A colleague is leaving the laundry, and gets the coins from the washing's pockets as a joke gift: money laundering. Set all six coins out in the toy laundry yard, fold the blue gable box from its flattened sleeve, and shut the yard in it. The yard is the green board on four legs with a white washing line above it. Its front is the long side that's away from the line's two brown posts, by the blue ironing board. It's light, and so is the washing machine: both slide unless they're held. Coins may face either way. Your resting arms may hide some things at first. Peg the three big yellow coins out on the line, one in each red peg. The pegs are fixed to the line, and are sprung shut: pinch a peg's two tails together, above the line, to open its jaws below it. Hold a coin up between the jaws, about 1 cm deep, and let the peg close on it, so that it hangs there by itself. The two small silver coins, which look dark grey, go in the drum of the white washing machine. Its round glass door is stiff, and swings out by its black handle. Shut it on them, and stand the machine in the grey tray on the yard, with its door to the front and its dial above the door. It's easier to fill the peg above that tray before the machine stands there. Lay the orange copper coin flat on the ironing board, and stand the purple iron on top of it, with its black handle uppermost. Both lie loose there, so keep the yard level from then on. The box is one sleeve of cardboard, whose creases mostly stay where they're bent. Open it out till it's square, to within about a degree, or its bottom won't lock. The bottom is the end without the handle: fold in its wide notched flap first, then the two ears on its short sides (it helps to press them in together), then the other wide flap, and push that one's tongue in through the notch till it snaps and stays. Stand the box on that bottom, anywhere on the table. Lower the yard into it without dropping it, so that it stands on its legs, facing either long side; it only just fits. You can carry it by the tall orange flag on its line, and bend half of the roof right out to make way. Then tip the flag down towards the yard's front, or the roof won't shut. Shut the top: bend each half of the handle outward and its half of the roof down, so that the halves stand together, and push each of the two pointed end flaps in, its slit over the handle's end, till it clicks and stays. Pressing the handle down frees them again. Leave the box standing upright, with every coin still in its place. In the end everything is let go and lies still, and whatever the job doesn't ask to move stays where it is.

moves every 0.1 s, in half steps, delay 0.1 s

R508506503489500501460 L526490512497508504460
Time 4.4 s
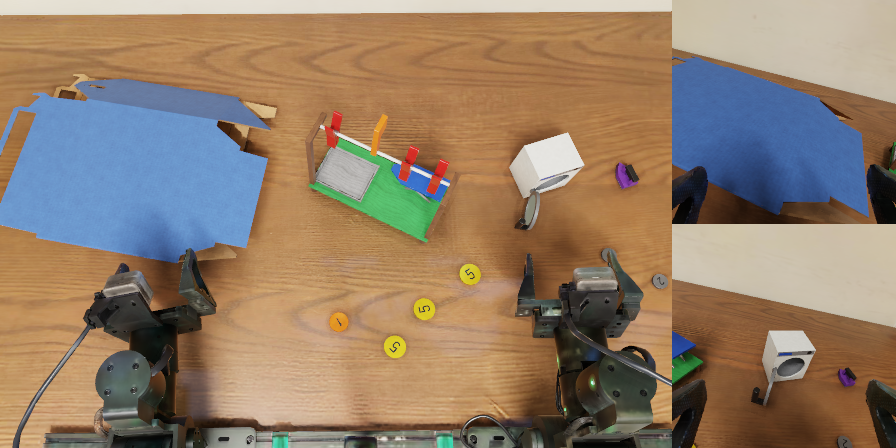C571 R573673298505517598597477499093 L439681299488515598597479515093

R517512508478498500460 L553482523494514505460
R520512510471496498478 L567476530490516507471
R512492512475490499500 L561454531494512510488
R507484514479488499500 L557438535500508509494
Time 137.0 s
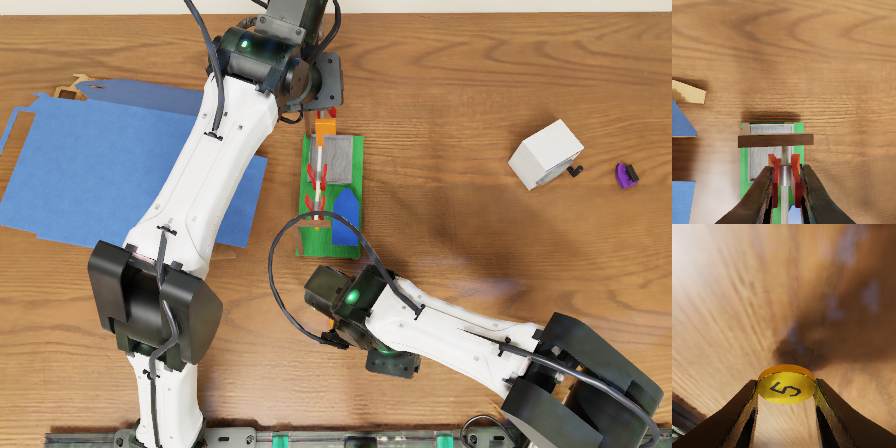C571 R526713273528596492521502598033 L493671357521587545597478497016

R487438553506496541505 L499496494502500504495
R489440565507494552500 L497498495502500504495
R485450562507490557500 L497498495501500502505
R487464553503486554500 L499498494
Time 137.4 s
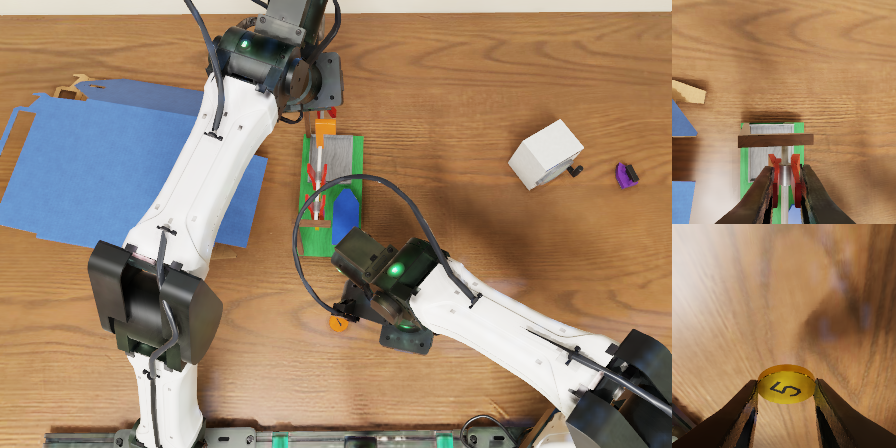C571 R526706283511599498523500597033 L493671357521587545597478497016

R490470545501484553500 L499498494
R487470544502482555500 L497498495
R486466544502482556500 L497498495
R481462544503480558500 L497498495
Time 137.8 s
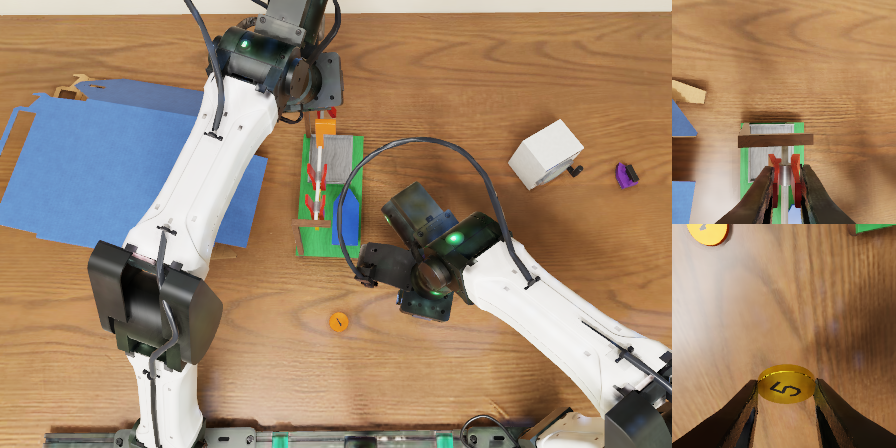C571 R527703293486599501522502598033 L493671357521587545597478497016

R479460545504480560500 L497498495
R476460547506482559500 L497498495
R474462552507482561500 L497498495
R470464558507482561500 L499498494
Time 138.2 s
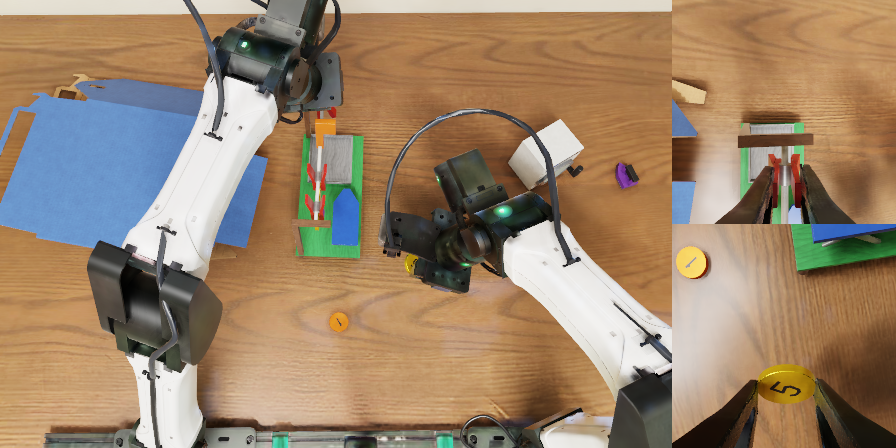C571 R528701303462592504519504598033 L493671357521587545597478497016

R467460566508482563500 L500498496
R462450578510484564500 L500498496
R460444588513484565500 L500498496
R459446590515486564500 L500498496
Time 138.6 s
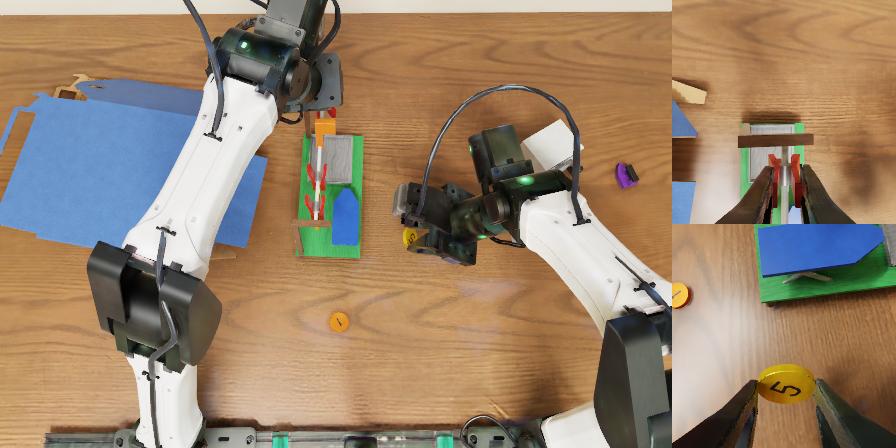C571 R526700316437578503514508599033 L493671357521587545597478497016

R459446590514488562500 L500498496
R465448570511488550500 L500498496
R465448572512490548500 L500498496
R467448580513492551500 L500498496
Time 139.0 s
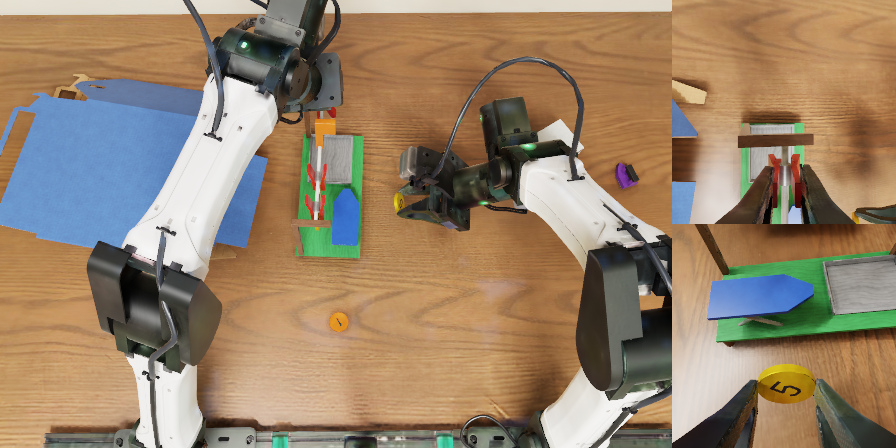C571 R523700327423564503510507599033 L493671357521587545597478497016

R473452575511492546500 L500498496
R474454572507492548500 L500498496
R471450580510492549500 L498498496
R475450574509494547500 L498498496
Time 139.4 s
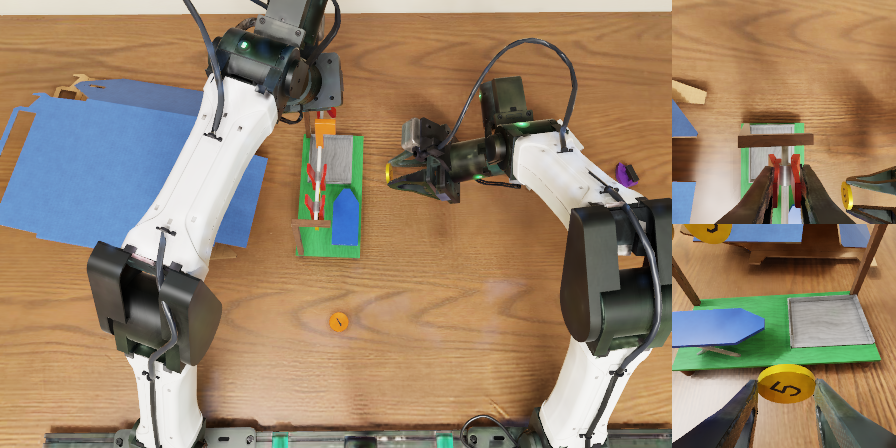C571 R519699339413549504506504600033 L493671357521587545597478497016

R459452559504494540500 L498498496
R443452552501496535500 L498498496
R432454548497496530500 L497498499
R444460522489494523500 L497498499
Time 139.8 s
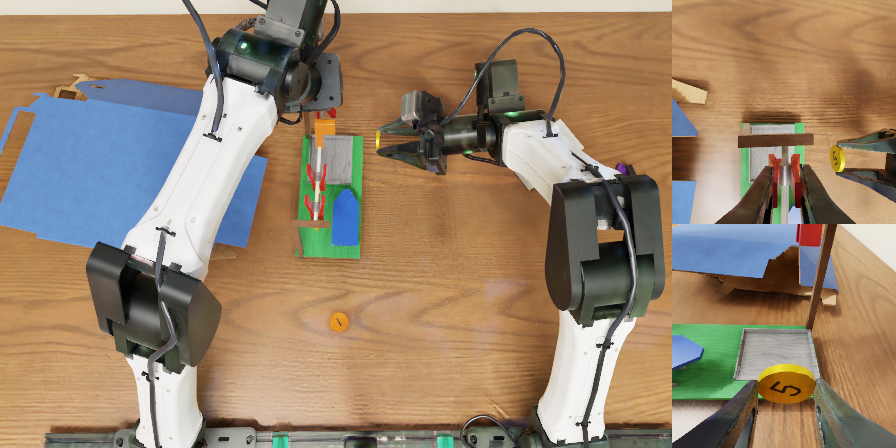C571 R514697352406534508507495600033 L493671357521587545598478497016

R443468507484492517500
R445466506490494511500
R443466507494494510500
R447468505495494509500
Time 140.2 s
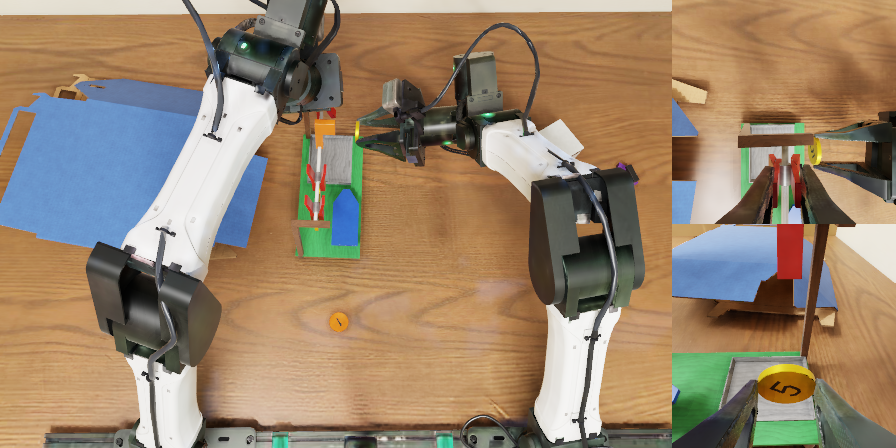C571 R506696354405529506506500600033 L493671357521587545598478497016

R461474507496496506500
R470478507
R473478508
R471476509
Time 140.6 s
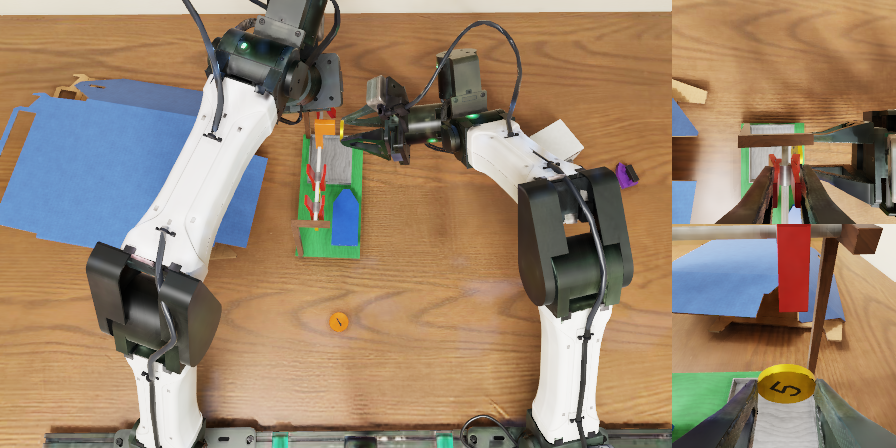C571 R501695354404528504505502600033 L493671357521587545598478497016

R470476507
R470476507
R472476507
R477476508
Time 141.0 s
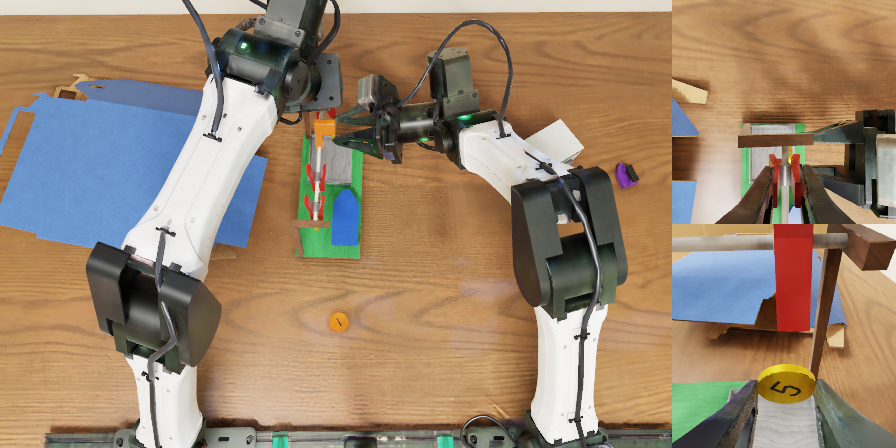C571 R498694354404528504505502600033 L492671357521587545598478497016

R484478508
R488478508
R487478506
R487478506504498505500
